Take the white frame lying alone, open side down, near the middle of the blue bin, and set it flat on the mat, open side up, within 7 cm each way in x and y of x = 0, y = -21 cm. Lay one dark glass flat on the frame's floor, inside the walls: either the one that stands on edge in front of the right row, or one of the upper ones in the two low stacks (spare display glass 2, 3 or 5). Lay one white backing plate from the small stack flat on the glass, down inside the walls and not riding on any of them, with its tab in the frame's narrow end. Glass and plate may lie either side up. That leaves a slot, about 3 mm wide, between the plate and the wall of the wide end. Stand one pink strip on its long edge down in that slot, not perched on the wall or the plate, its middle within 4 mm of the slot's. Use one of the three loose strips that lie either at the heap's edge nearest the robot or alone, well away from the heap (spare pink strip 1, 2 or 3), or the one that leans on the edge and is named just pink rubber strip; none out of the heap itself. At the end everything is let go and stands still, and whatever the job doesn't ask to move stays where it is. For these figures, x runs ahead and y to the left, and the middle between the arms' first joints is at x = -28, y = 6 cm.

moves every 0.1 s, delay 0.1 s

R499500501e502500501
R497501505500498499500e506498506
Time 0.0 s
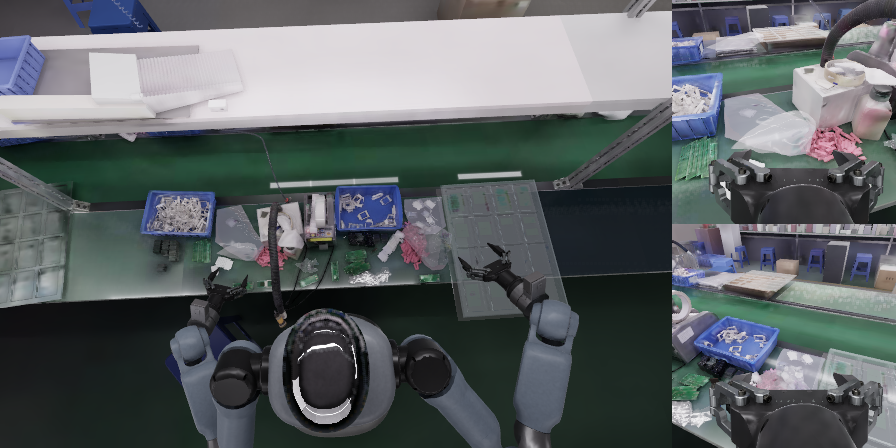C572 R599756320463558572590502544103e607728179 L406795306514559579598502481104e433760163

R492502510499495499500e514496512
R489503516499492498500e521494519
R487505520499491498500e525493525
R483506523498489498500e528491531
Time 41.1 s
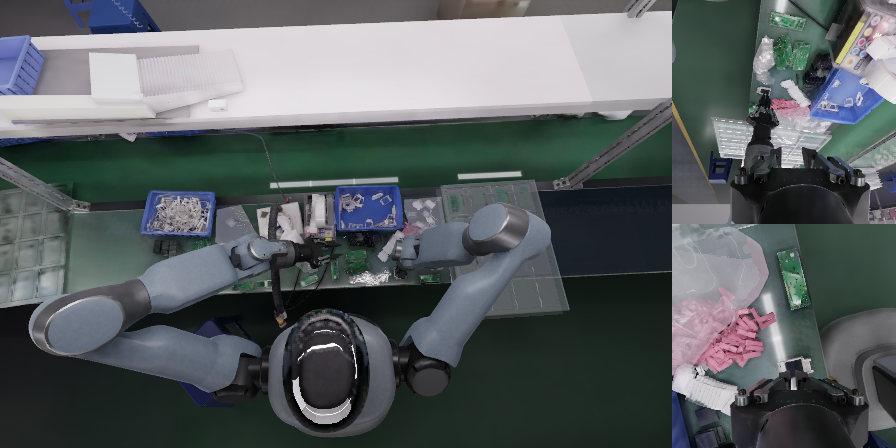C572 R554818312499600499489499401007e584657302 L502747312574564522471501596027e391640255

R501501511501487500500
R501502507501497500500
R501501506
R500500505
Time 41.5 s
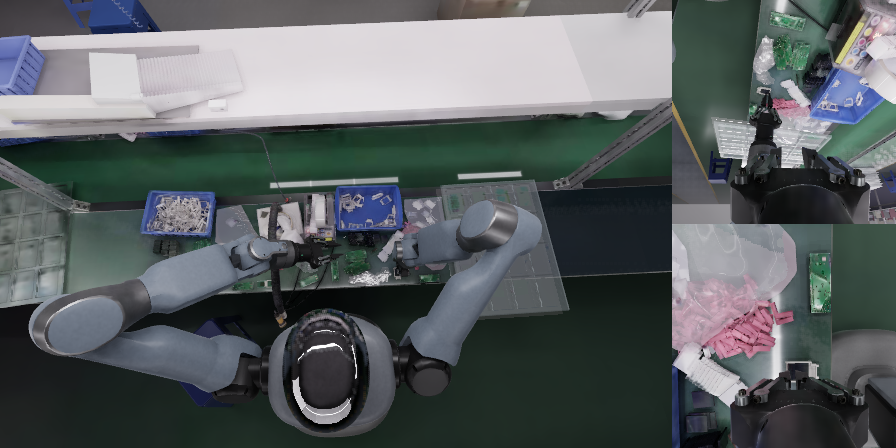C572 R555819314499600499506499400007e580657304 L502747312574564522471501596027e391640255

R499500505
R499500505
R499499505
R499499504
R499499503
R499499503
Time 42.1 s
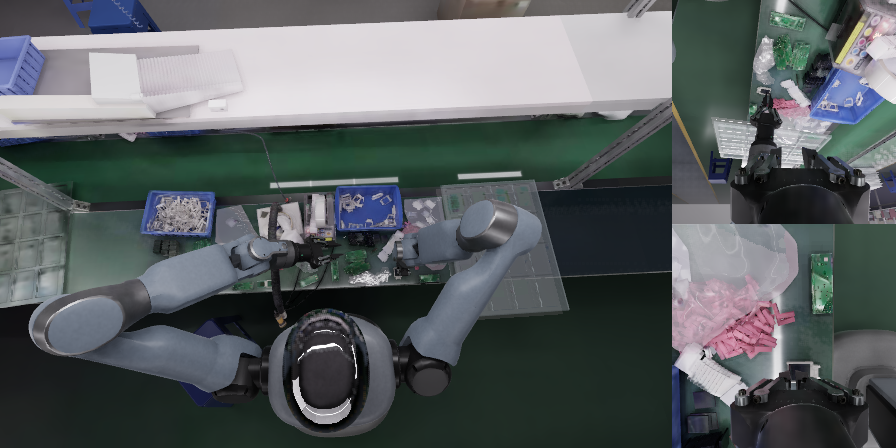C572 R555819314499600499506499400007e580657304 L502747312574564522471501596027e391640255

hold
hold
hold
hold
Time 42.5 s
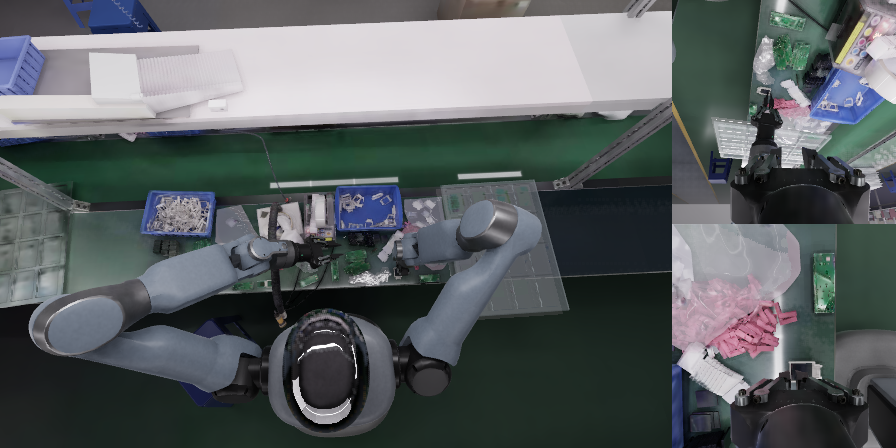C572 R555819315499600500506500400007e579657304 L502747312574564522471501596027e391640255

R500501501
R500502502
R500503502
R500503501
R500502501
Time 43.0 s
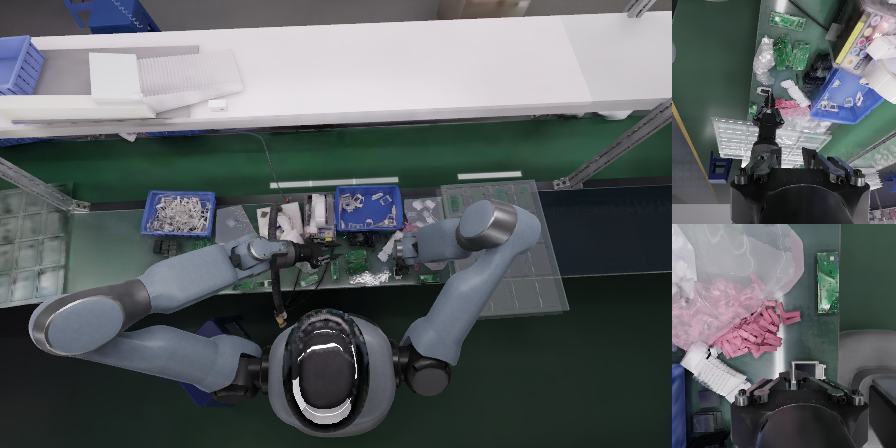C572 R554819316499600500506500400007e579657304 L502747312574564522471501596027e391640255

R500501501
R500501501
R500501500
R500502500
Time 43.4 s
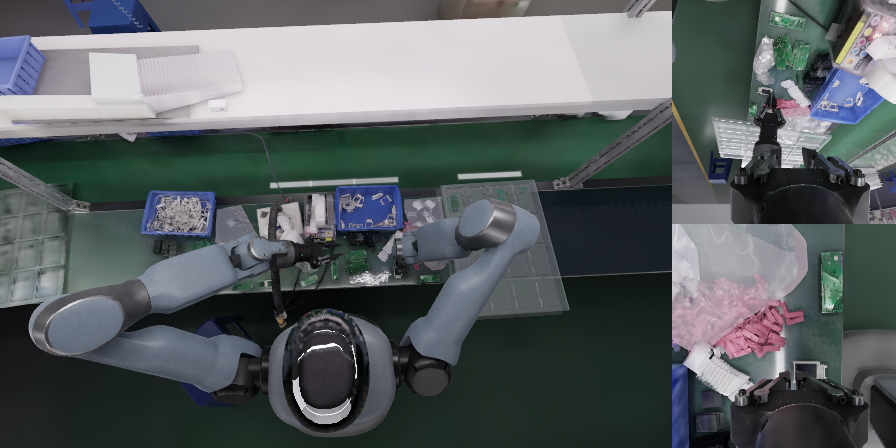C572 R554819317499600500506500400007e579657305 L502747312574564522471501596027e391640255

R500502499
R500502499
R500502498
R500502498
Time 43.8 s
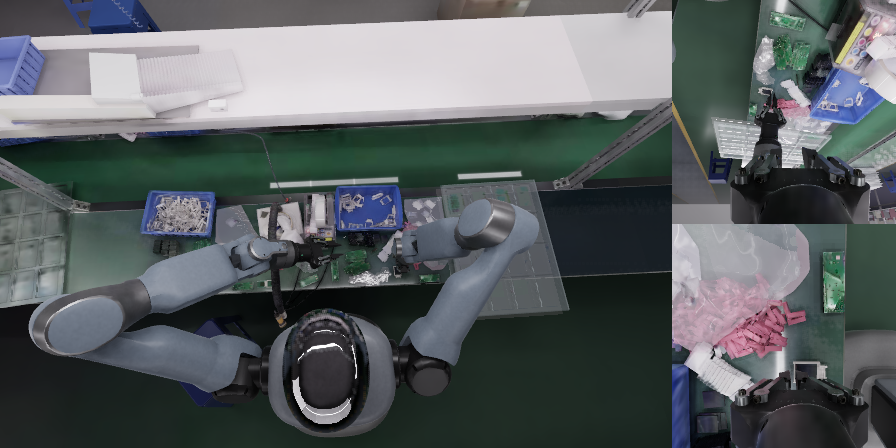C572 R554820317499600500506500400007e579658305 L502747312574564522471501596027e391640255

R500501498
R500501498
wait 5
R500500498
R500500498
R500500497
R500500497
R501500496
R501500498
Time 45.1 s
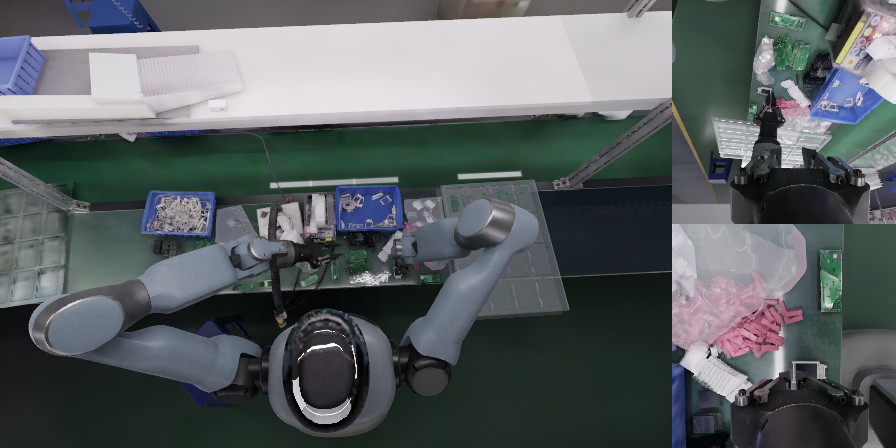C572 R554820316499600500506500400007e579658305 L502747312574564522471501596027e391640255

hold
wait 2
R501500499500504499500
R501500499500508499500
R499500500500509501500
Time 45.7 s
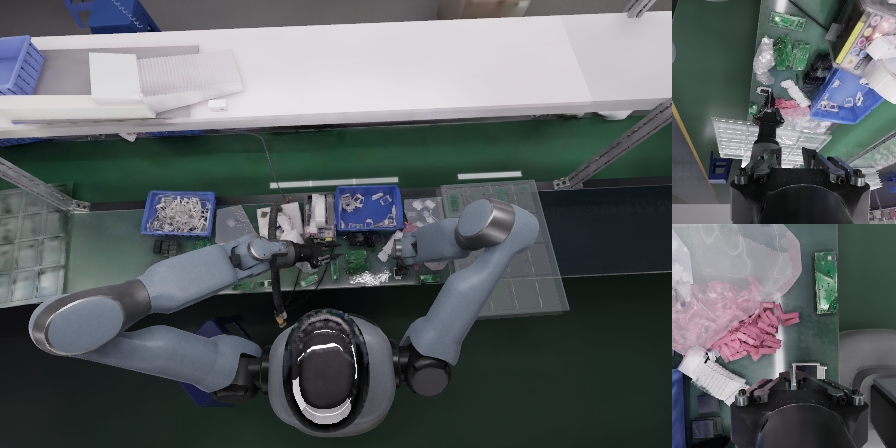C572 R555820316500600500502500400007e580658305 L502747312574564522471501596027e391640255

R499500499500509501500
R499500500500509500500
R498500500500508500500
R499500500500507500500
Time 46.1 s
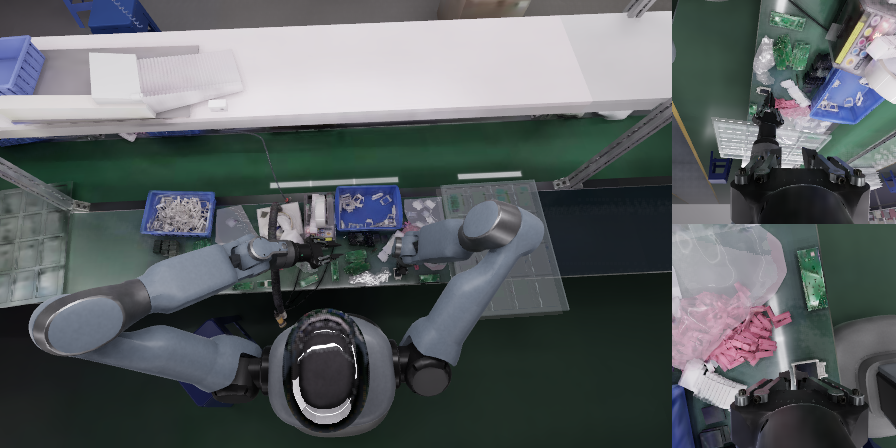C572 R555820316500600500489500401007e582659304 L502747312574564522471501596027e391640255

R500500500500506500500
R499500500500503501500
hold
hold
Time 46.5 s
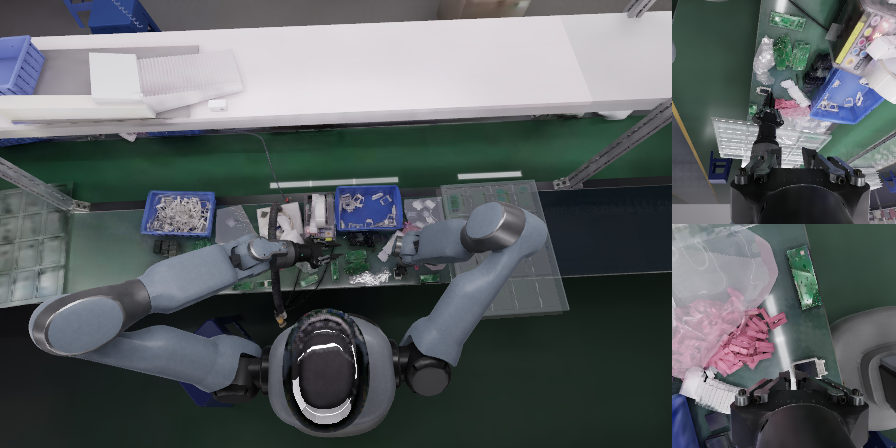C572 R555820316500600500482500402007e584659304 L502747312574564522471501596027e391640255

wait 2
R500495500
R500490500
R493488506500509500524
R486488511500518499524
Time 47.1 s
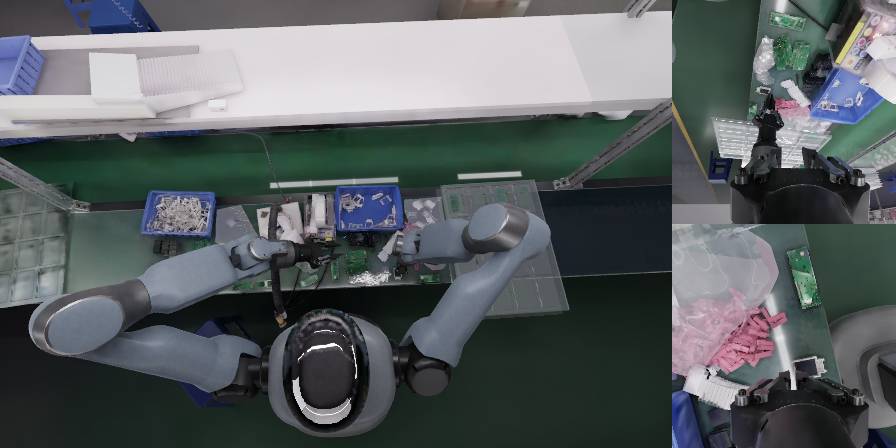C572 R555818315499600499479499402011e584658303 L502747312574564522471501596027e391640255

R476492521501527500516
R472497526501533500500
R473501525501533500500e481506516
R474502524501531500500e474503517
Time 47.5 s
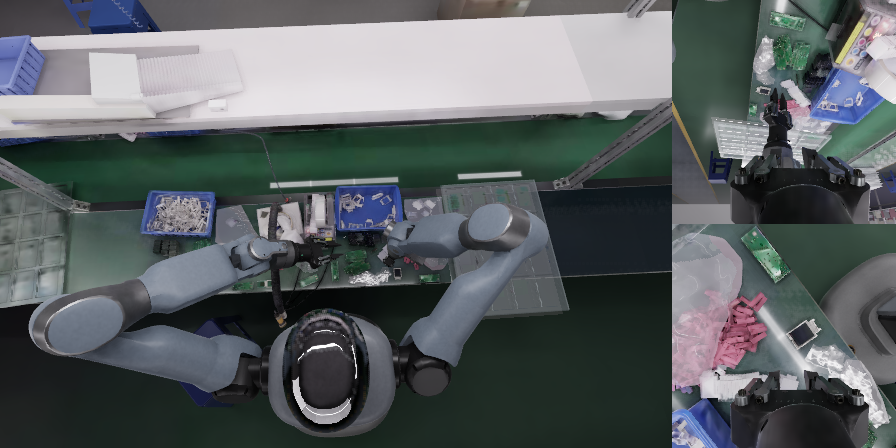C572 R545815321499600499440498420030e584660304 L502747312574564522471501596027e391640255

R486506516501516499500
R496510508501503499500
R500508501
R499503501
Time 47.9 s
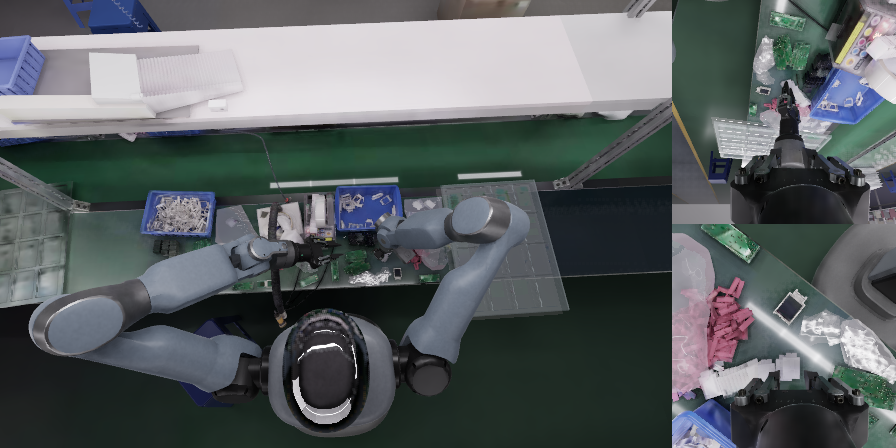C572 R540817326500600500425500434030e577662308 L502747312574564522471501596027e391640255

R499500502
R499500502
hold
hold
